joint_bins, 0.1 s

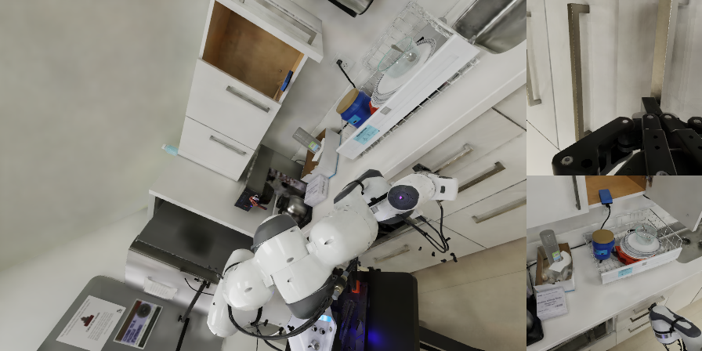R joints -86 84 45 -106 -1 184 -5, 563 -325 -112, 68 20 -71, 68 21 71, 0. Camera -12 -768 574, 50 85 -16, 30 -35 -89

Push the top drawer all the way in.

131 128 128 130 129 128 129 1
